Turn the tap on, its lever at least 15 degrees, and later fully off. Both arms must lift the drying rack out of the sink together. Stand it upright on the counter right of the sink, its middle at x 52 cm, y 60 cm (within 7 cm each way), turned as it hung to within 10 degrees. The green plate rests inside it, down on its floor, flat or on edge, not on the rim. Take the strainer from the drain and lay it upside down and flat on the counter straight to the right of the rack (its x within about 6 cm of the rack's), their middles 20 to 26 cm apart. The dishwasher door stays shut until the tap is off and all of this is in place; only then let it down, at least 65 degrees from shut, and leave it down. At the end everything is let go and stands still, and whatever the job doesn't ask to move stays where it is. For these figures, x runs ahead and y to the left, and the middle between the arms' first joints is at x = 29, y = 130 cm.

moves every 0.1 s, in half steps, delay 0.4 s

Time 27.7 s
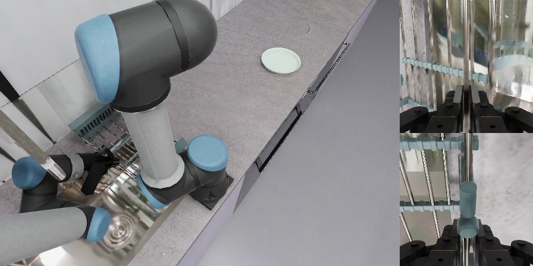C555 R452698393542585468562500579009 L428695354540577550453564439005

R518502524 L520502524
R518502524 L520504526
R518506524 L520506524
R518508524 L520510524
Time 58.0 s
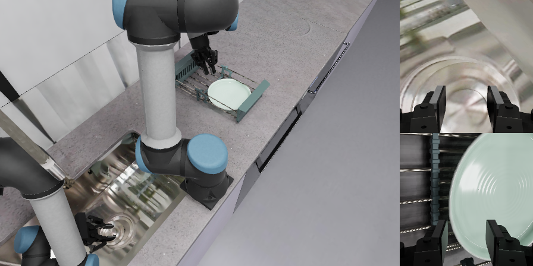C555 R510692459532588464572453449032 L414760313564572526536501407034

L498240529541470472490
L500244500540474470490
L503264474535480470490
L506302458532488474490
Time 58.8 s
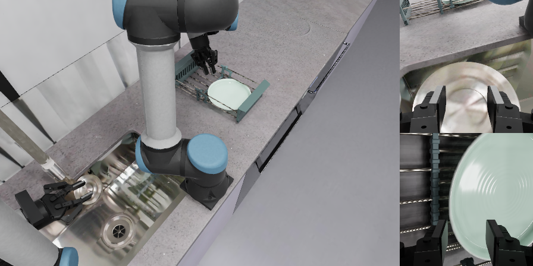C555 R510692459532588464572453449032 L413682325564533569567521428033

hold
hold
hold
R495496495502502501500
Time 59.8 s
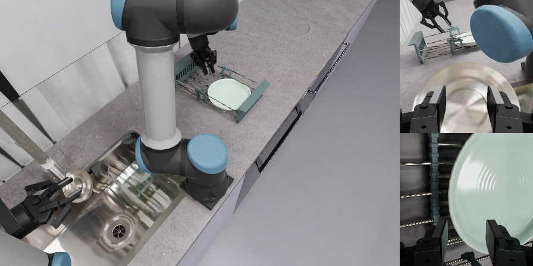C555 R508690457530588464571454446032 L413666319565521573570522432033

R369430329495554517500
R365432313489560516500
R363436300486564515500
R367442293481566515500
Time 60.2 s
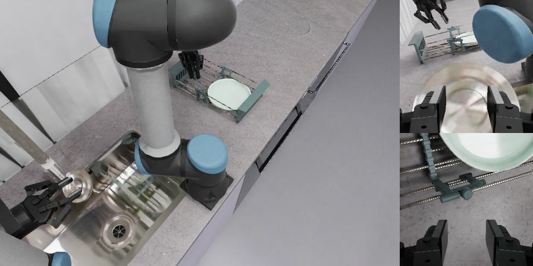C555 R491680437513591460560461431032 L413666319564521574570522432033

R371450292475566514500
R380460296470566512500
R388470305466562509500
R401478319464560509500
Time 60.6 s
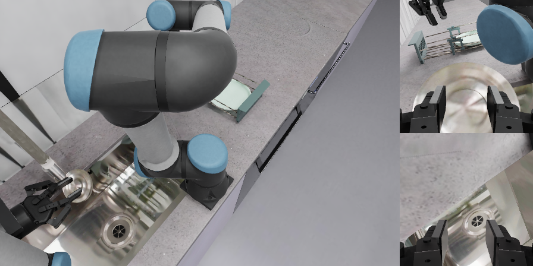C555 R469669407491589455538461416032 L413666319564521574570522432033

R415486337462554508500
R427494359463550506500
R440500381463544506500
R450504403466538503500
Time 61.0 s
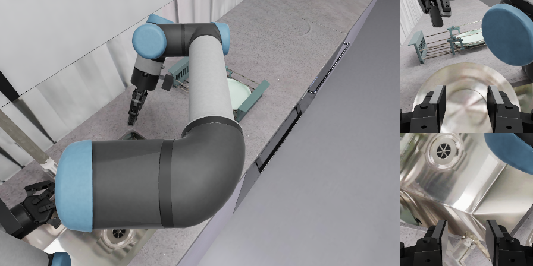C555 R444660365460577450502446416032 L413666319564521574570522432033

R463506425470530502500
R473506447479520502500
R486506469487512503500
R494504486494506500500
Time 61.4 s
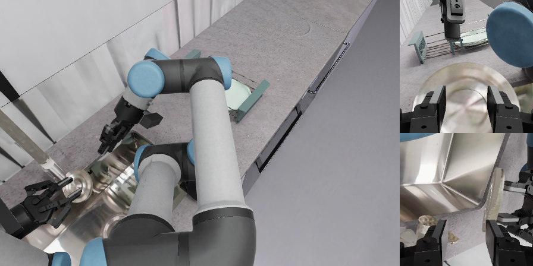C555 R431658340441562449481427434032 L413666319564521574570522432033

R499502496
hold
hold
hold
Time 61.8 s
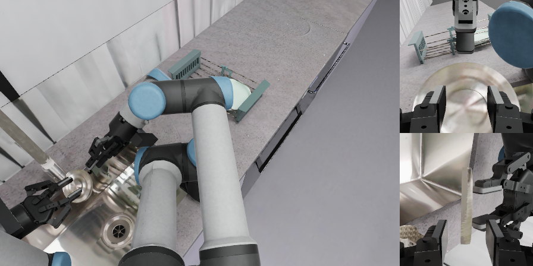C555 R426659331434555449474420446032 L413666319564521574570522432033

R493506496
R488512492
R483514487
R483514487
R483514485
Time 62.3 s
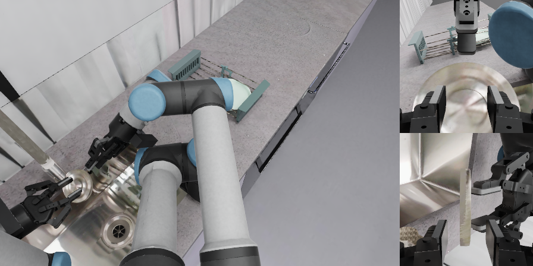C555 R426659330434555449474419447032 L413666319564521574570522432033

R483516487
R483516487
R481516486
R485514487
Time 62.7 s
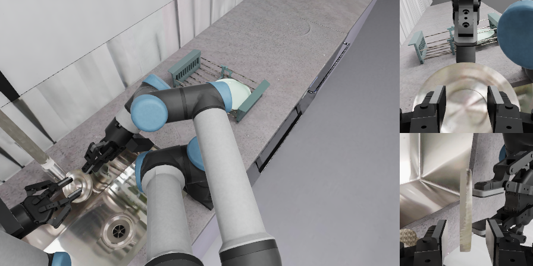C555 R423661328434555450474420447032 L413666319564521574570522432033

R487512488
R493506494498500499492
R497504497498498499492
R500502500500500500485
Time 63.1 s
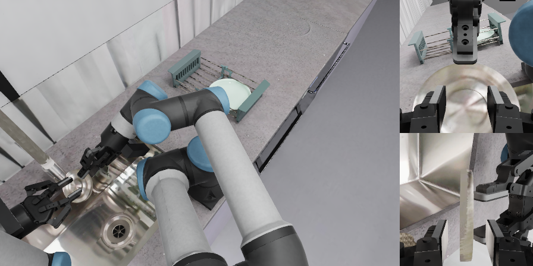C555 R420664326434555450474420447032 L413666319564521574570522432033

R500502500500500500492
R500500500500500500487
R500500500498500499494
R500500500500500500484
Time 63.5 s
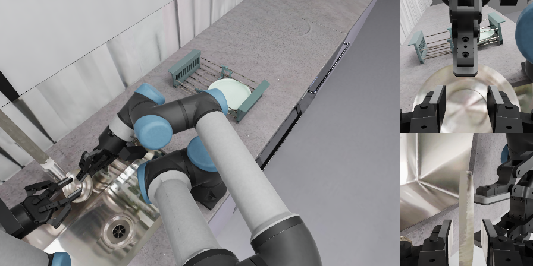C555 R419665325434555449474419447024 L413666319564521574570522432033

R500500500500500500489
R500500500500500500489 L498500499500500500514
R500500500500500500489 L498500499500500500505
L500500500500500500512
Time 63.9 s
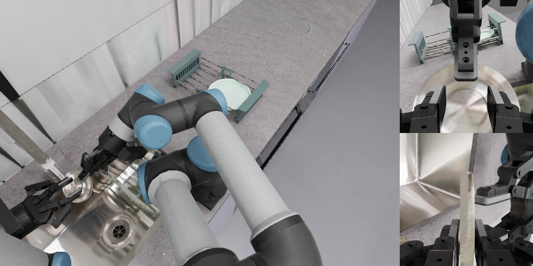C555 R419665325434555449474419447011 L413666319564521574570522432033

L500500500500500500506
L495496495500500500506
L493492490
L493490488
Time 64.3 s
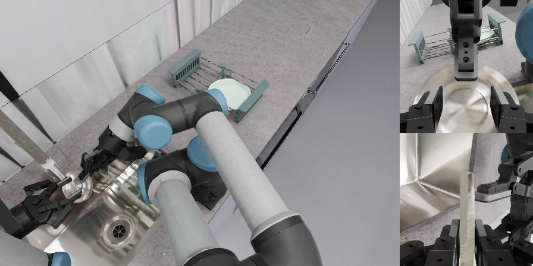C555 R419665325434555449474419447011 L413666319565521573570522432039

R507492506 L491488487
R514486510 L490486485
R519480516 L486482482
R519480516 L489482480
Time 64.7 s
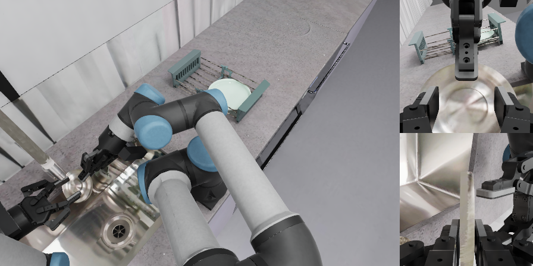C555 R419665325434555449474419447011 L413666319564521573570522432045

R517480515 L487482480
R517480513 L489482480
R510488509 L493488488
R505494505 L498494493
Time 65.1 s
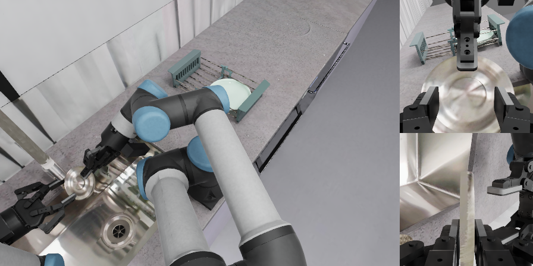C555 R421663326434555449474419447011 L411663316564521573570522432045

hold
hold
hold
hold
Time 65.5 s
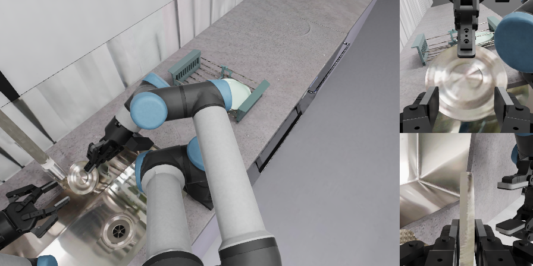C555 R424660328434555449474419447011 L409661313564521574570522432045

R498496508501500502490
R495490526507500506490
R489482553513500512490
R485474585522500517490
R483468614530500521490
R486464639537498525490
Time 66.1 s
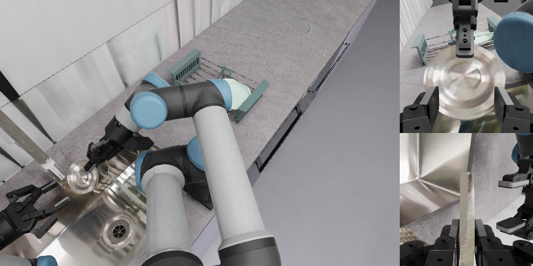C555 R423660329433555449474420446011 L409661313565521573570522432045

R495462660542498526490
R504464678547498526490
R517468692551500525490
R531474700554500521490
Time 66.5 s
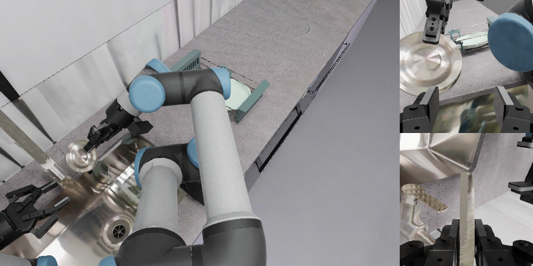C555 R421655345428554457483426435011 L409660313565521573570522432045

R549480705557500520490
R562486700556500516490
R573492691554500513490
R580500676552500508490
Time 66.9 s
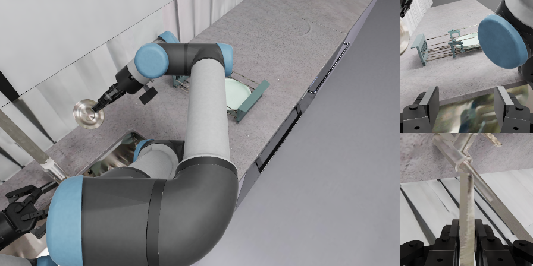C555 R422649378419553473494448415011 L409660313565521573570522432045

R583506656548500505490
R581508635543500504490
R574508608536500504490
R558508581527500501490
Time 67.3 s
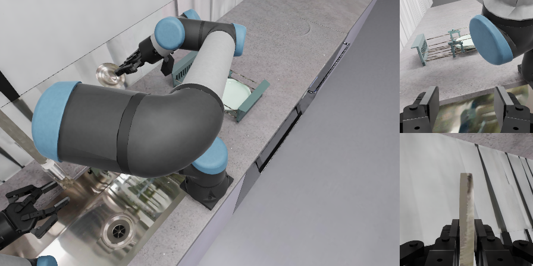C555 R434646414414551492498481402011 L409660313565521573570522432045

R537506548516502500490
R515504521506502500490
R505502505
hold
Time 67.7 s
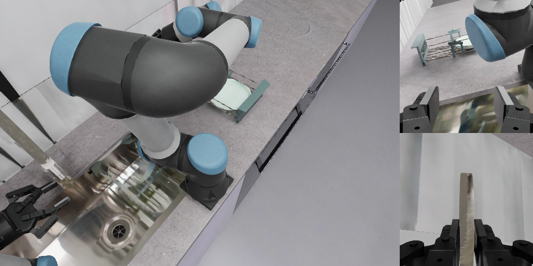C555 R448648438413549505499507400011 L409660313565521573570522432045

hold
hold
R506502508502500501490
R520506526508500500490
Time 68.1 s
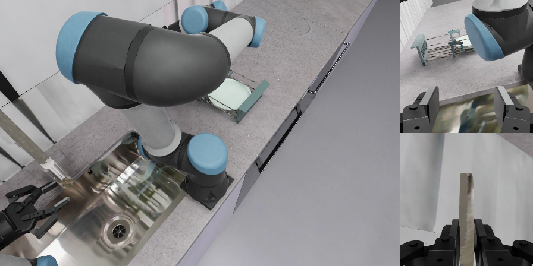C555 R451648442413549508498512401011 L409660313565521573570522432045

R545514554519500499490
R571524580530500498490
R599534600538500496490
R622542613545502494490
R645554619550502491490
R664564619555502488490
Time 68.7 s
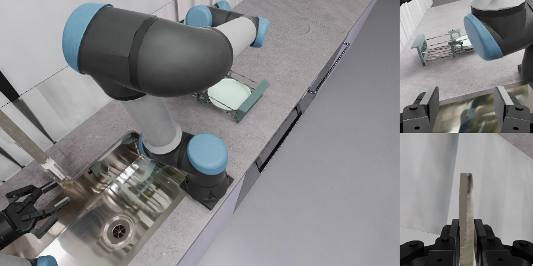C555 R456650448413549511498519402011 L409660313565521573570522432045

R681576611556502485490
R694584600557504481490
R701594585556504476490
R701598569557504474490
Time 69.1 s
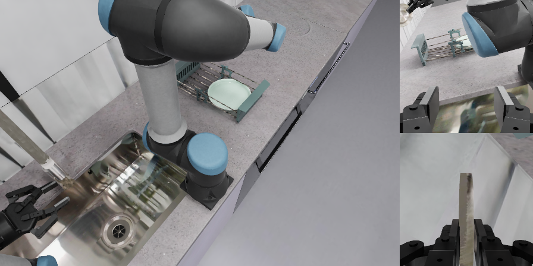C555 R479659468416547526499547412011 L409660313565521573570522432045

R694602550553504473490
R682600532547504472490
R665596519541504472490
R643586507536502475490
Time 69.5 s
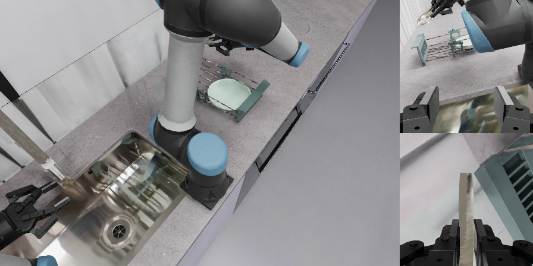C555 R510672485421545542504572431011 L409660313565521573570522432045

R616574499529502477490
R586556497521502483490
R552534498513502489490
R523514500507502496490
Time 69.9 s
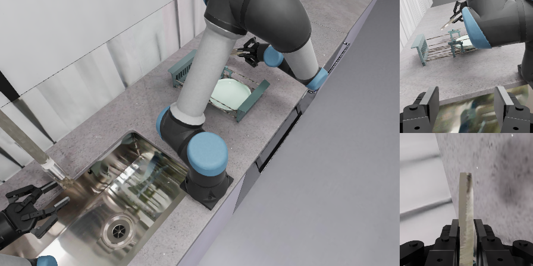C555 R548693492431542559519589459011 L409660313565521573570522432045

R506504500
hold
hold
hold
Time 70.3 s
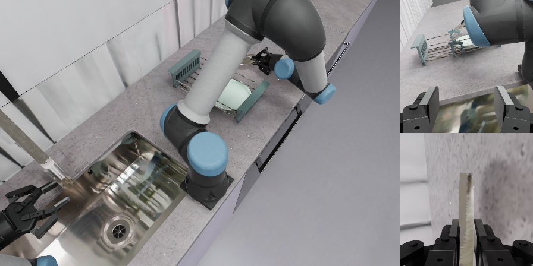C555 R562702492436541565528591470011 L409660313565521573570522432045

R500508500
R500514500
R500518500
R500518500
R500518500
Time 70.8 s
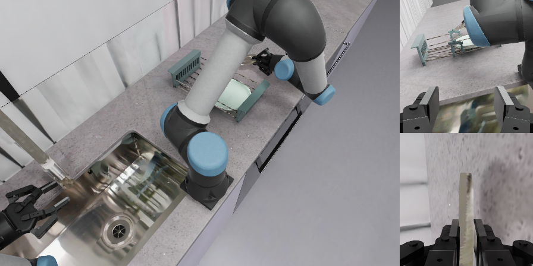C555 R562702492437541566528591471011 L409660313565521573570522432045

R500518500
R501512498
R501506498
R498502499490500493514
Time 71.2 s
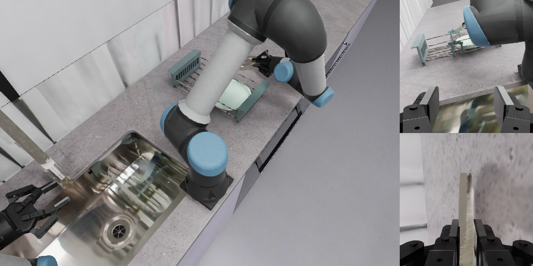C555 R563705492437541566528591471011 L409660313565521573570522432045

R497504503481500484511
R495506505474500474518
R495506505471498471511
R493504504469498471511
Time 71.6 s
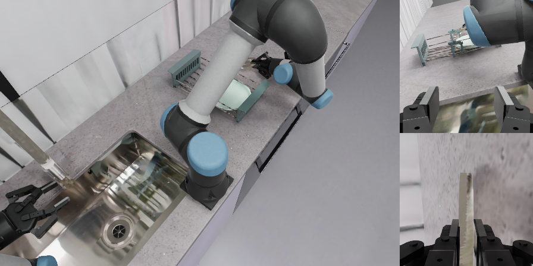C555 R563707492437541566529591470011 L409660313565521573570522432045

R493502504469500471506
R495502503471500471508
R497502503473500472500
R497502503475498472506
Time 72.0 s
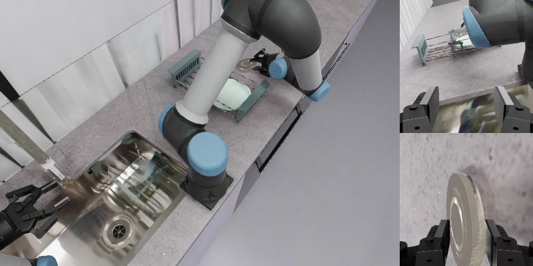C555 R562709492444560557542580456029 L409660313565521573570522432045

R497500503475500472500
R505496497484500483500
R513494489494500492500
R517490484500500500510
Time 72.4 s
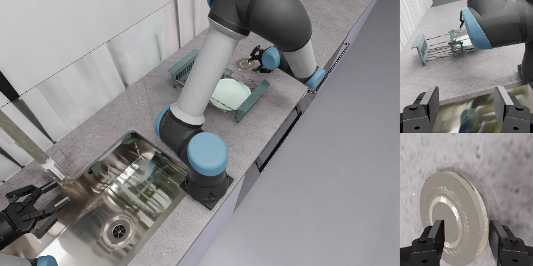C555 R562710492457579544554561443037 L409660313565521573570522432045

R517488482501500498510
R511488489500500500509
R509484490
R509480490
